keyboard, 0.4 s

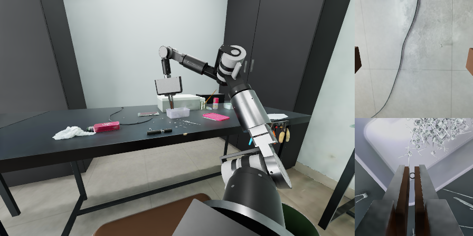R -30 142 705, 13 99 3, 98 -13 -16, 3. L -611 294 -197, -25 96 13, 94 21 26, 74. Base. Head -56 17. Camera 208, 0 29 96, 100 0 0

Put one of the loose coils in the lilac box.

R> d8 f5 w7 e1 x3 B 0 0 -0.1
